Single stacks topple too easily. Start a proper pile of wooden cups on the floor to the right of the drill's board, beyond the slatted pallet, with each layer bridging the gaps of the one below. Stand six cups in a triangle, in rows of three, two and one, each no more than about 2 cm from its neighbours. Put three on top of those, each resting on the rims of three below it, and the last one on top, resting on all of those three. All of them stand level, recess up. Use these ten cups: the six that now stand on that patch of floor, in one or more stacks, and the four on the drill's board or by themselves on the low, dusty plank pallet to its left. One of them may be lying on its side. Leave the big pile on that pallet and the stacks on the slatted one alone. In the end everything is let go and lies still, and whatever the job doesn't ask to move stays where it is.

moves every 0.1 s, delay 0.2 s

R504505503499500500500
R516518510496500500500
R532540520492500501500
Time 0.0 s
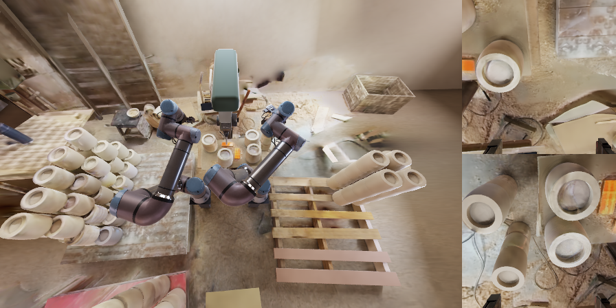C560 R569704422501589546400500502088 L420701424498587549400498499088

R549567529486500501500
R561595536482500501500
R551582530484500500500
R553601530482500500500
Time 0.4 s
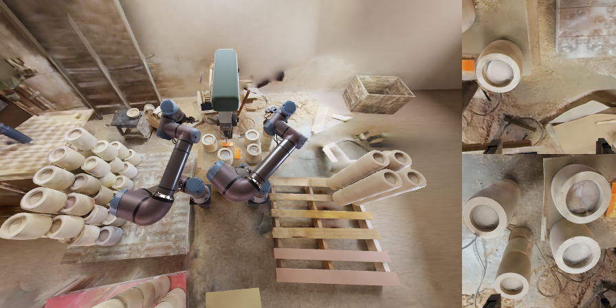C560 R576712426500591540400499502088 L420701424498587549400498499088

R552617527480499500500
R540596520483499500500
R538611517481499500500
R533617511481498500500
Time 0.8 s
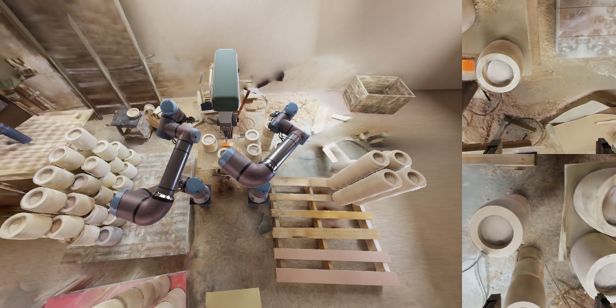C560 R589736433500597526400499502088 L420701424498587549400498499088

R529622506480498500500
R523615501481497499500
R516592498485498499500
R509562497490498499500
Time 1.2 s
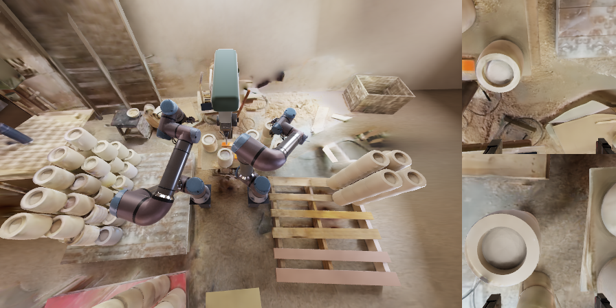C560 R598763437499599511400499501088 L420701424498587549400498499088

R505537497494499500500
R502519498497500500500
R501510499
R500505499
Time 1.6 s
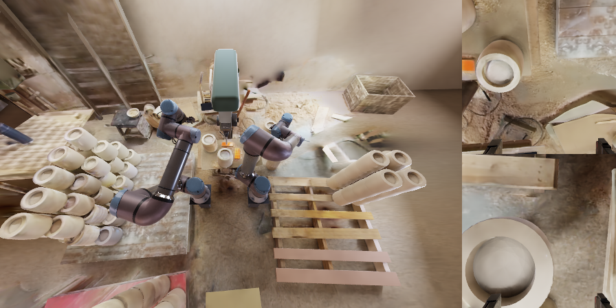C560 R601780436500600501400500500088 L420701424498587549400498499088

R500503500
hold
hold
hold
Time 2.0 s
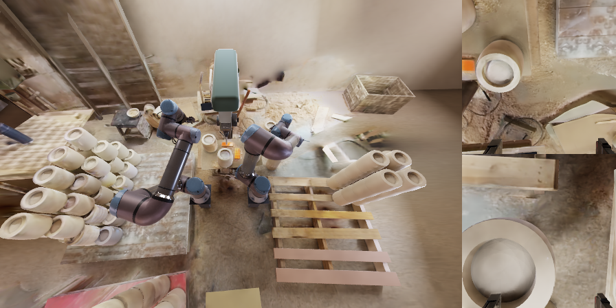C560 R601782436500600500400500500088 L420701424498587549400498499088

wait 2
R500503498
R500507497
R500510495
R501512495
R501512494
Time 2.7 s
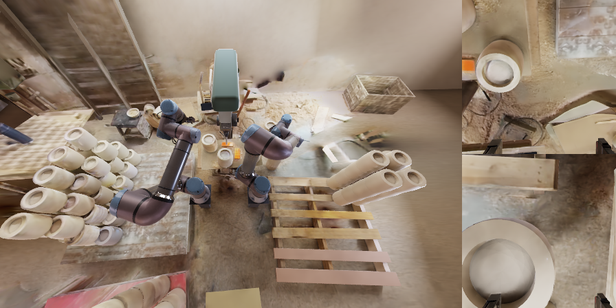C560 R601783436500600500400500500088 L420701424498587549400498499088

R501511495
R501510495
R501510495
R500509496
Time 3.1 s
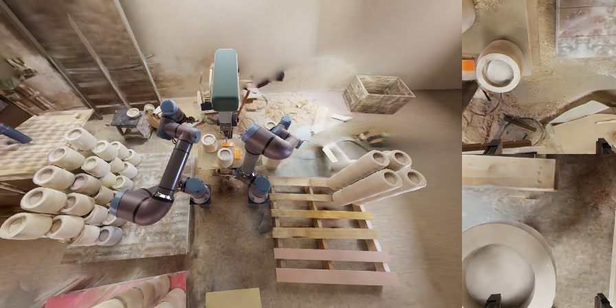C560 R601785435500600500400500500088 L420701424498587549400498499088

R500508496
R500507497
R501507497
R501506497
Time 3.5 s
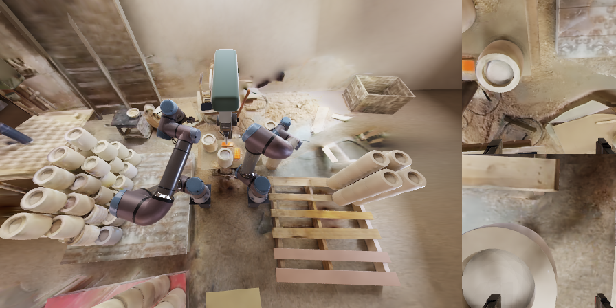C560 R601787434500600500400500500088 L420701424498587549400498499088

R501505497
R501505498
R500504498
R500504498
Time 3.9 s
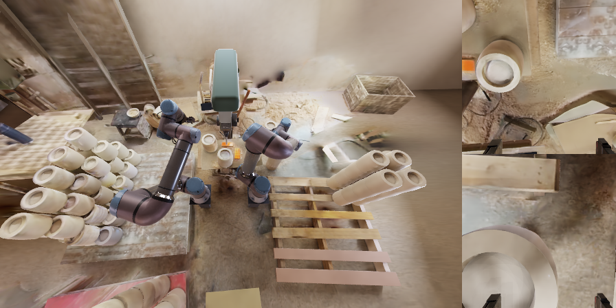C560 R601789433500600500400500500088 L420701424498587549400498499088

R500504498
R501504498
R501504498
R501504498
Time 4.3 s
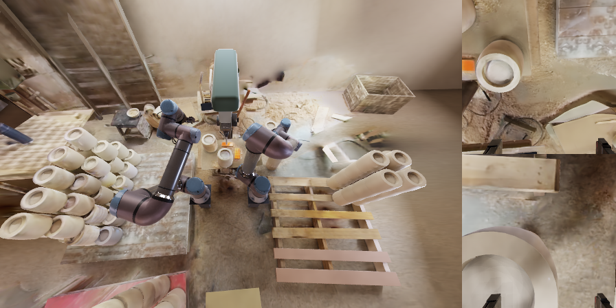C560 R601790433500600500400500500088 L420701424498587549400498499088

R501504498
R500504498
R500504498
R500503499
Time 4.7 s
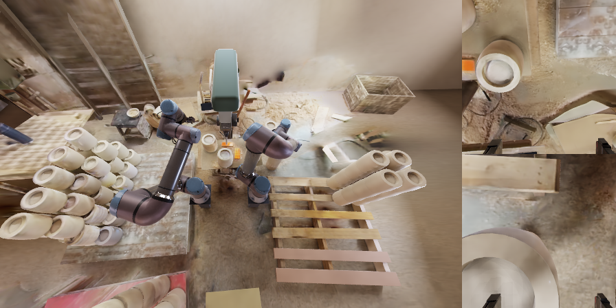C560 R601791432500600500400500500088 L420701424498587549400498499088

R501502499
hold
hold
hold
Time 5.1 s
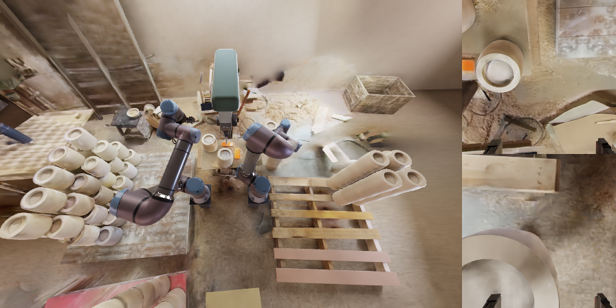C560 R601792432500600500400500500088 L420701424498587549400498499088

R500500500500499500460
R500500500500499500460
R500500500500500500460
hold
R500500500500500500460
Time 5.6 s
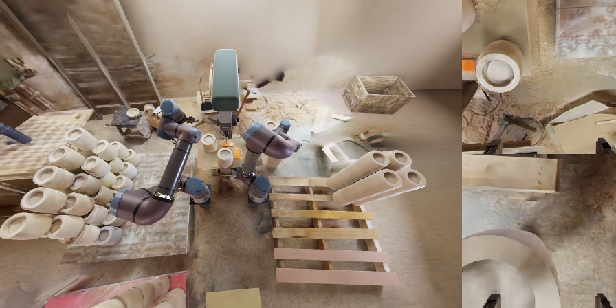C560 R601792432500600500400500500083 L420701424498587549400498499088

R500500500500500500460
R500499500500500500460
R500499500500500500460
R500499500500500500460
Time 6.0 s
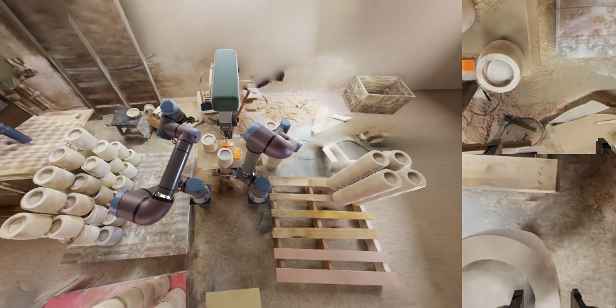C560 R601792432500600500400500499045 L420701424498587549400498499088

R500499500500500500470
R500493500500500500473
R500487500500500500473
R500481500500500500473
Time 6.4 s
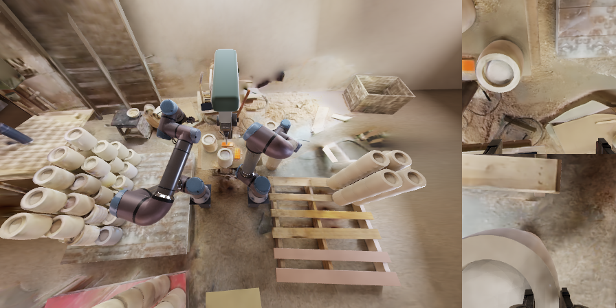C560 R601792432500600500400500499027 L420701424498587549400498499088

R501481501
R501486501
R501491501
R501494502
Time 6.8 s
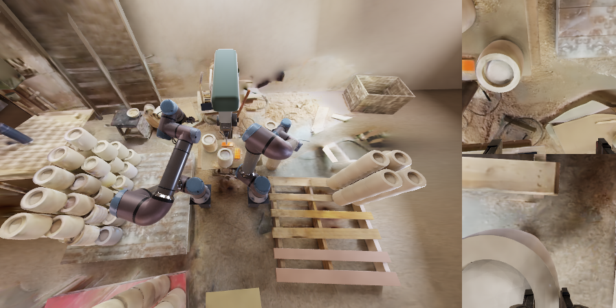C560 R601789431499600499400499499027 L420701424498587549400498499088

R501496502
R501497502
R501498502
hold
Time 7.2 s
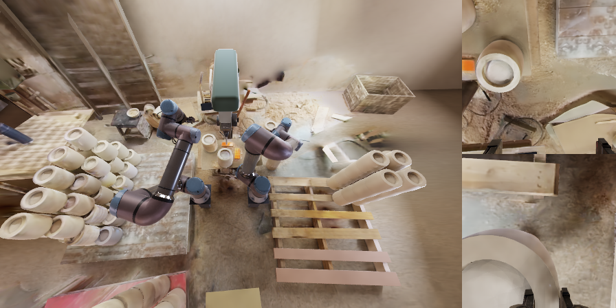C560 R601787431499600499400499499027 L420701424498587549400498499088

hold
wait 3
R533497502500504500490
R597491501500511500490
R630490496500515500490
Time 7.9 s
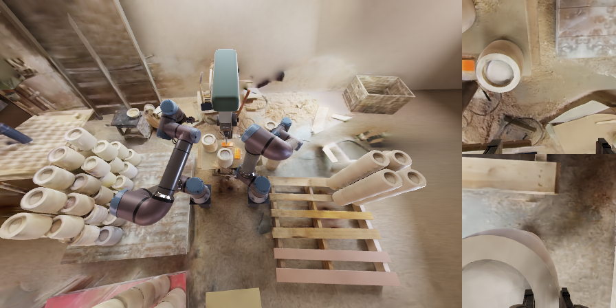C560 R601787432500600500400500499027 L420701424498587549400498499088

R616492494500513500490
R584495492500509500490
R548498493499505501490
R524500495
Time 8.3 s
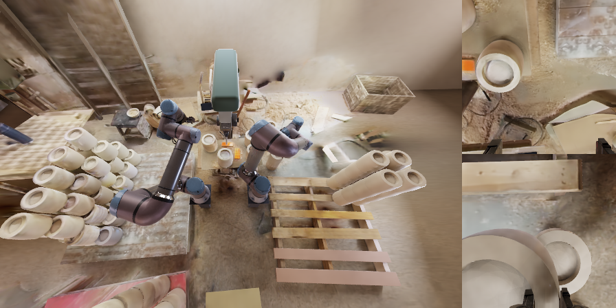C560 R625784432500600500400500509027 L420701424498587549400498499088

R511501497
R505501498
R501501498
R499501499
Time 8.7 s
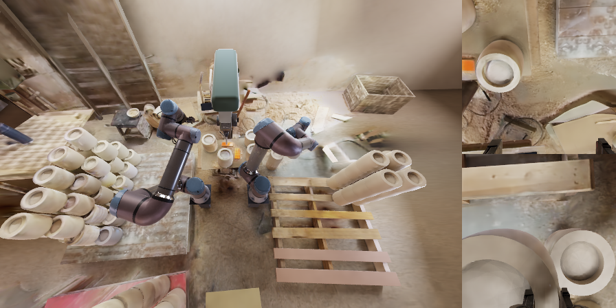C560 R634784431500600500401500512027 L420701424498587549400498499088

R498501500
R498501500
hold
hold
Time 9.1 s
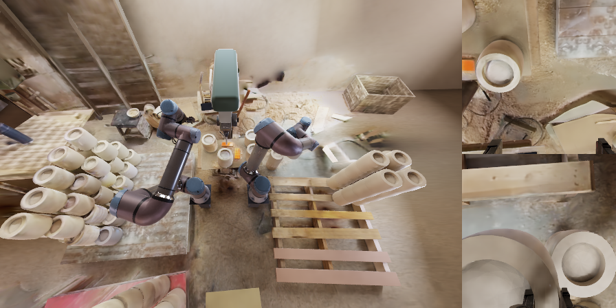C560 R634784431499600499401499512027 L420701424498587549400498499088

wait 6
R505503501
R516515504501501500490
R532535508500503500490
R551559511500504500490
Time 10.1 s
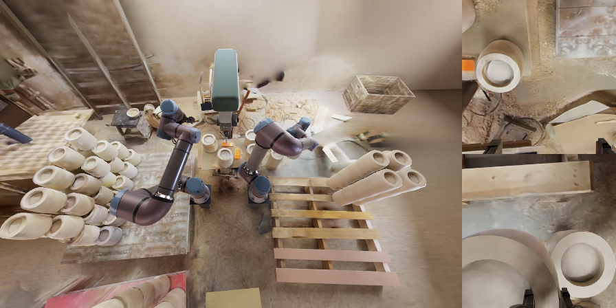C560 R634784431499600499401500512027 L420701424498587549400498499088

R566584512500505500490
R576606509500506500490
R561589506500505500490
R562602501500506500490
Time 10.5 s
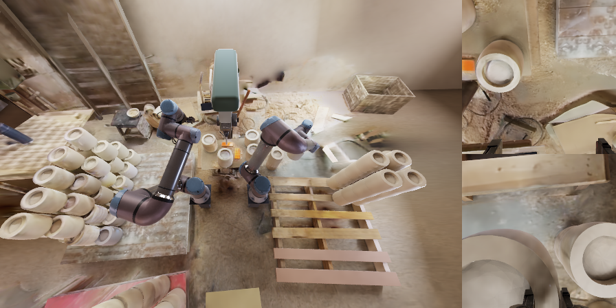C560 R644796433500600500401500515027 L420701424498587549400498499088

R558611495500506500490
R545590495500505500490
R543598490500505500490
R537598487500504500490
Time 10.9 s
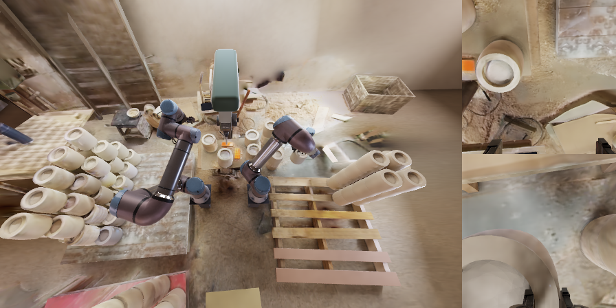C560 R660820434500600500402500520027 L420701424498587549400498499088

R533594485500504500490
R525579487500503500490
R516555490
R509534493
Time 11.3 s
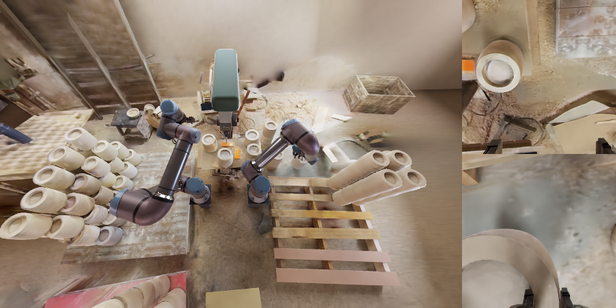C560 R669843431500600500403500524027 L420701424498587549400498499088

R505519496
R502510498
R501505499
R500503499
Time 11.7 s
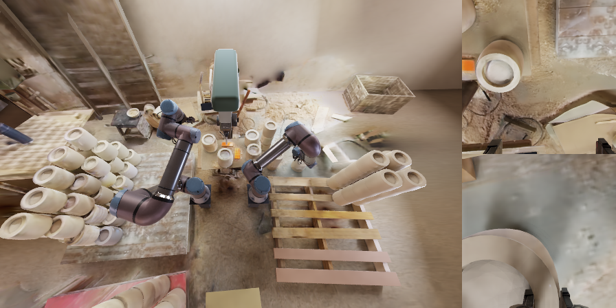C560 R672853429500600500403500525027 L420701424498587549400498499088

hold
hold
hold
hold
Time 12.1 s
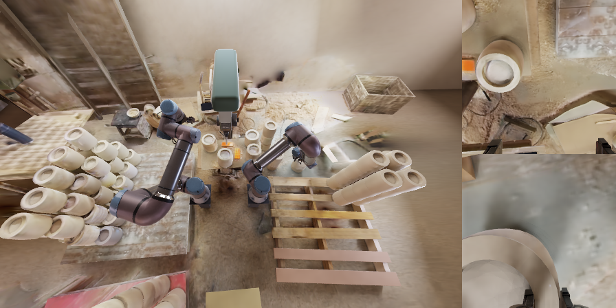C560 R672854429500600500403500525027 L420701424498587549400498499088

hold
R500500500
R500501500
R500502500
R500503500
R500504500
R500505500
R500505500
R500505501
R500505501
R500505501
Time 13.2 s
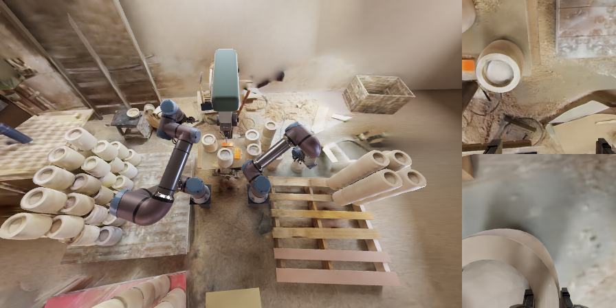C560 R672855429500600500403500525027 L420701424498587549400498499088

R500504500
R500503500
R500502500
R501502500
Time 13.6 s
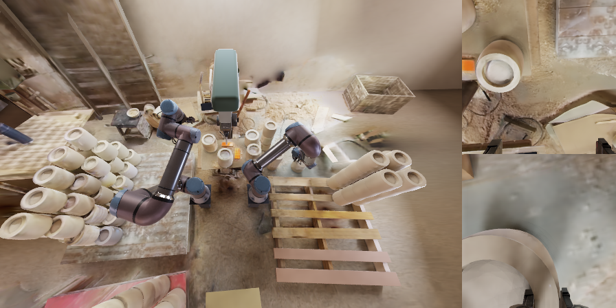C560 R672856429500600500403500525027 L420701424498587549400498499088

hold
hold
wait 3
R500500500500500500533
R500499500500500500533
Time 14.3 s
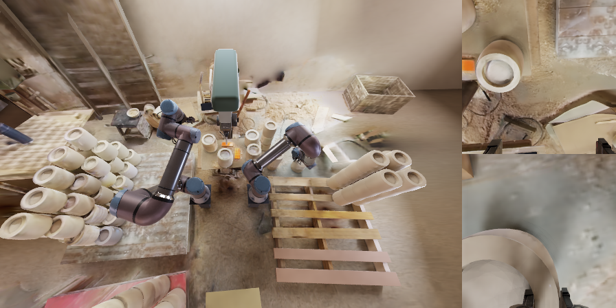C560 R672856429500600500403500525027 L420701424498587549400498499088

R499499500500500500533
R499499500500500500533
R499493500500500500530
R499487500500500500514
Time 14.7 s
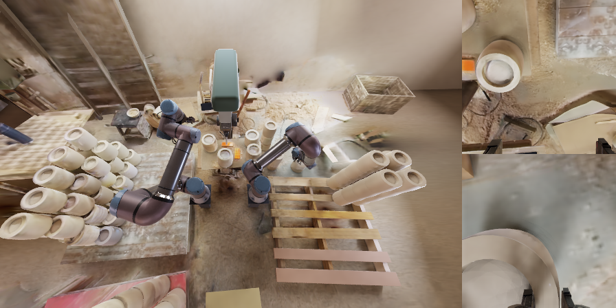C560 R672856429500600500403500525038 L420701424498587549400498499088

R499482500
R499478500
R499476500
R499480500
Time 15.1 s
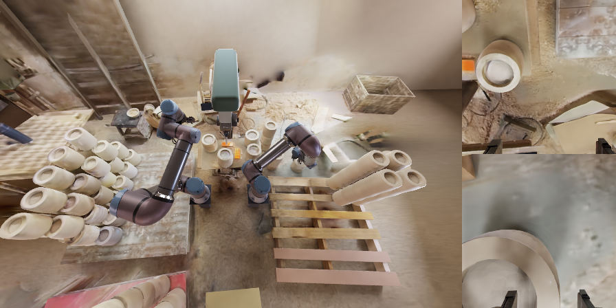C560 R673854429500600500403500525060 L420701424498587549400498499088

R499485500
R499491500
R499495500
R499497500
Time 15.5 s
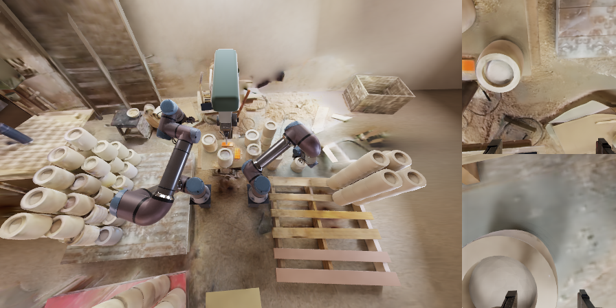C560 R673849429500600500403500525060 L420701424498587549400498499088

hold
hold
hold
hold
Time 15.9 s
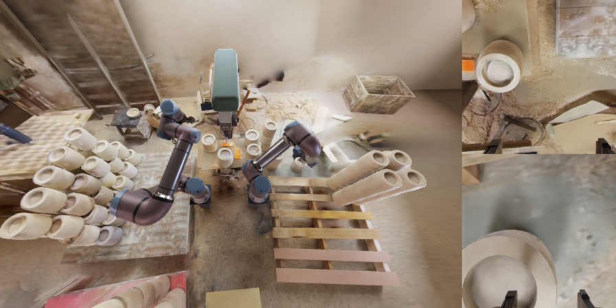C560 R672848429500600500403500525060 L420701424498587549400498499088

hold
R497497502500498500500
R488487508500492500500
R475473516500482500500
R459456524500470500500
R442441530500459500500
R427430532500450500500
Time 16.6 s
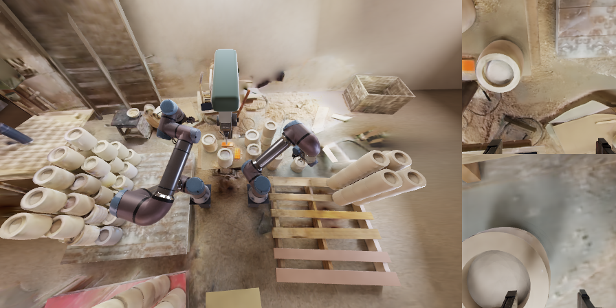C560 R670845431500600500402500519060 L420701424498587549400498499088

R415423532500445500500
R408422528500442500500
R407426522500443500500
R412434516500447500500
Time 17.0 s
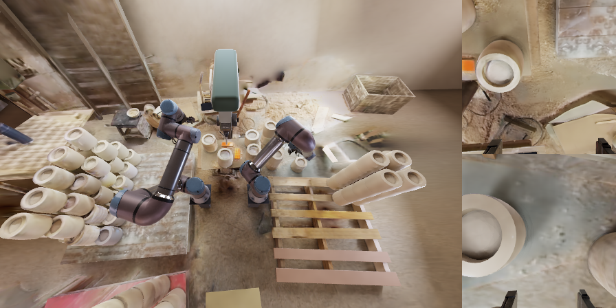C560 R654830439500600500402500481060 L420701424498587549400498499088

R423445510500454500500
R441460505500465500500
R461474502500477500500
R477485501500487500500
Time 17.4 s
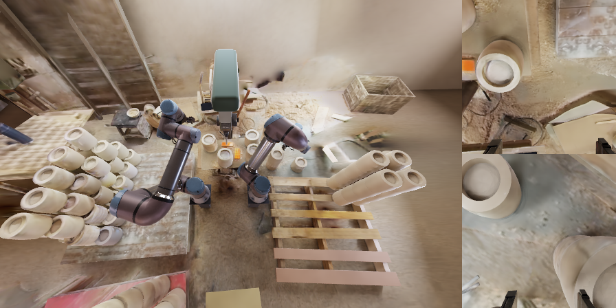C560 R633813443500600500419500441060 L420701424498587549400498499088

R489492500500493500500
R495497500500497500500
R498499500
hold
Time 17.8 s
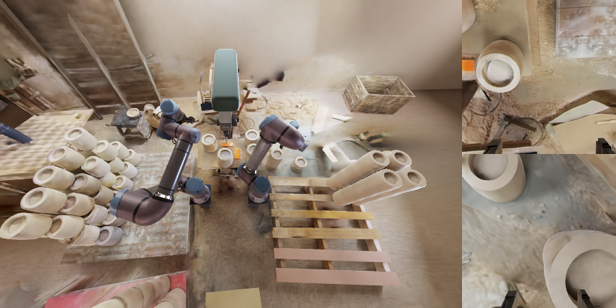C560 R626808444500600500429500430060 L420701424498587549400498499088

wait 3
R500506499
R499512498
R499517497
R498521496
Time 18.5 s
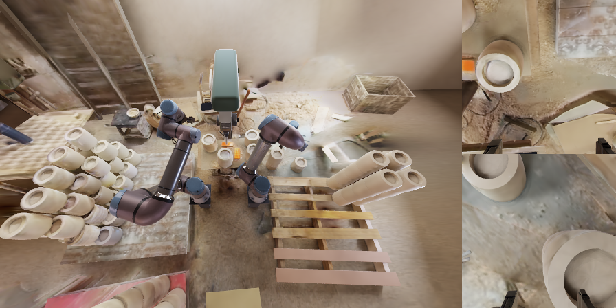C560 R625808444500600500430500429060 L420701424498587549400498499088

R498522496
R499521496
R499519496
R499517496
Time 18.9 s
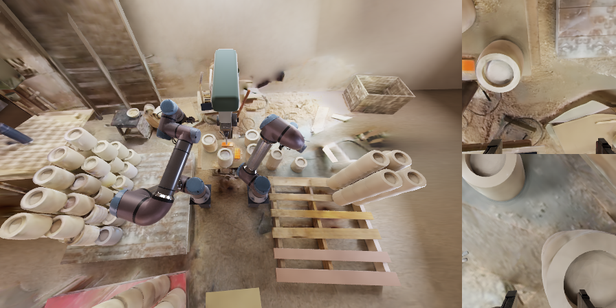C560 R625812443500600500430500429060 L420701424498587549400498499088

R499516496
R499515497
R499514497
R499513497
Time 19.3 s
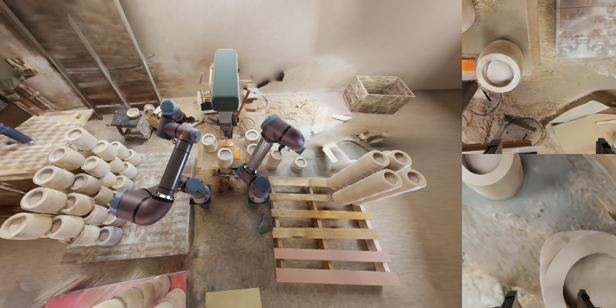C560 R624816442500600500430500429060 L420701424498587549400498499088

R499512498
R499511498
R500510498
R500509498
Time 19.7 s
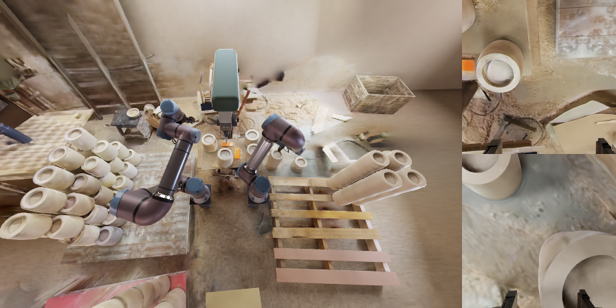C560 R624819442500600500430500429060 L420701424498587549400498499088

R500508498
R500508498
R500507498
R500507498
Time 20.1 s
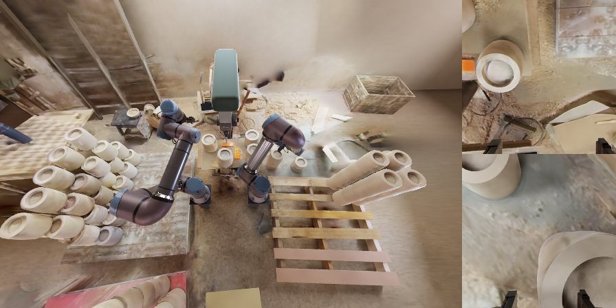C560 R624821442500600500430500429060 L420701424498587549400498499088

R500506499
R500506499
R500506499
R500506499
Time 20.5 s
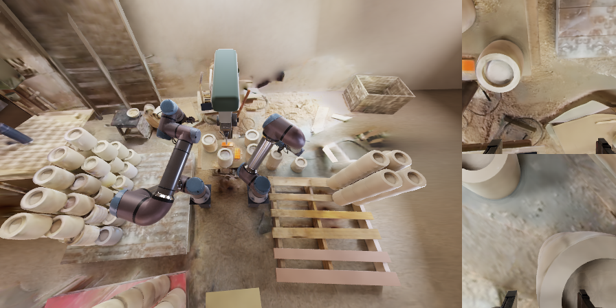C560 R624822441500600500430500429060 L420701424498587549400498499088

R500506498
R500506498
R500506498
R500506499
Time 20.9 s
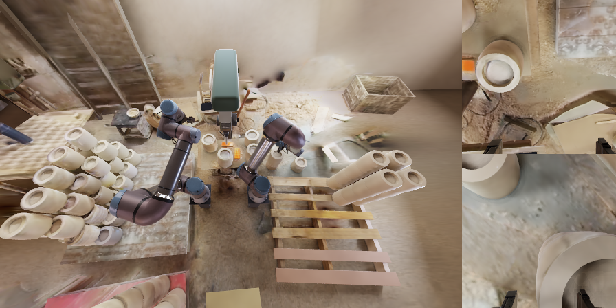C560 R624823441500600500430500429060 L420701424498587549400498499088

R500505499
R500504499
R500503499
R500503499
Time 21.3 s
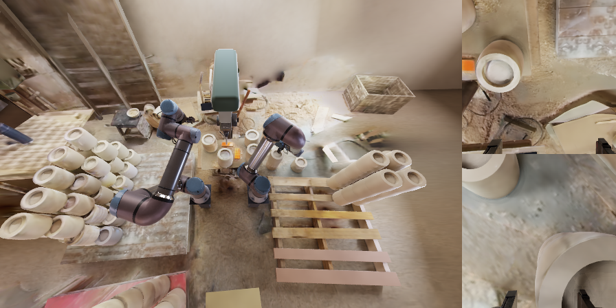C560 R624824441500600500430500429060 L420701424498587549400498499088

R500502499
hold
hold
hold
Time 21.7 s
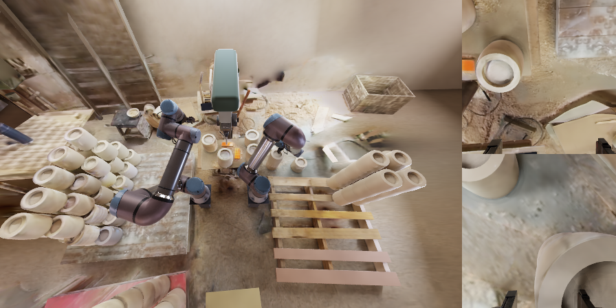C560 R624825441500600500430500429060 L420701424498587549400498499088

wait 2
R500500500500500500460
R500499500500500500460
R500499500500500500460
hold
